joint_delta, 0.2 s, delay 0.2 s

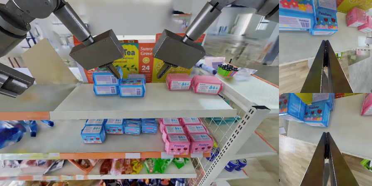R joints 36 77 -3 -72 115 74 56, 520 -89 522, 35 39 -85, 17 -92 -35, 0. L joints -24 82 -25 -83 -93 94 -78, 520 98 522, 37 -38 -85, -12 -93 36, 0. Torso joints 397. Base. Head 0 33. Camera 55 0 733, 84 0 -55, 0 -100 0

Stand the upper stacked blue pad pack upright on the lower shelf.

B505519500
